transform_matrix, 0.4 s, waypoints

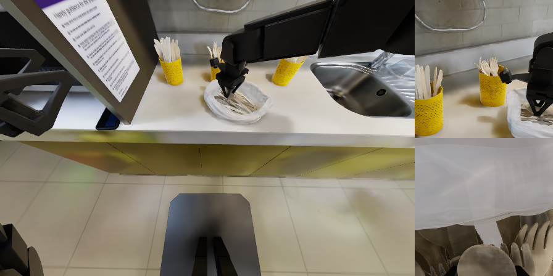R 619 -66 46, 6 -6 -100, 66 -75 8, 30. L 395 266 266, 82 -57 4, -57 -82 0, 99. Base. Camera 218 26 363, 51 -1 -86, 0 -100 1
right matrix: 0.753 0.656 0.056 0.619 0.658 -0.751 -0.056 -0.066 0.005 0.079 -0.997 0.046; gripper: 0.030
left matrix: -0.030 -0.569 0.822 0.395 0.022 -0.822 -0.569 0.266 0.999 0.001 0.037 0.266; gripper: 0.099
base: 0.000 0.000 0.000

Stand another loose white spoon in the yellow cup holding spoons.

right matrix: 0.749 0.660 0.046 0.618 0.662 -0.747 -0.065 -0.067 -0.009 0.079 -0.997 0.053; gripper: 0.024
